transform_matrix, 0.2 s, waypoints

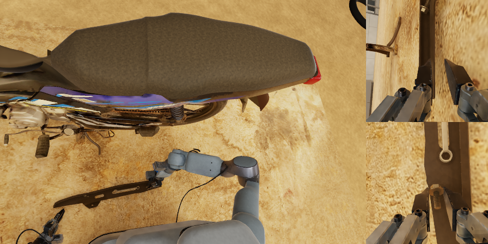R 252 -75 46, -35 36 -87, 93 8 -35, 18. L 174 357 30, 78 -49 -38, -46 -4 -89, 17. Camera 156 205 1407, 32 -35 -88, -12 -94 33
right matrix: 0.058 0.934 -0.352 0.252 0.931 0.076 0.357 -0.075 0.360 -0.348 -0.865 0.046; gripper: 0.018
left matrix: -0.423 -0.460 0.781 0.174 -0.868 -0.042 -0.495 0.357 0.260 -0.887 -0.382 0.030; gripper: 0.017

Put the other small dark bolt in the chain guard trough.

right matrix: 0.059 0.935 -0.349 0.254 0.932 0.074 0.355 -0.075 0.358 -0.347 -0.867 0.031; gripper: 0.000
left matrix: -0.415 -0.469 0.780 0.173 -0.870 -0.048 -0.491 0.358 0.268 -0.882 -0.388 0.029; gripper: 0.016
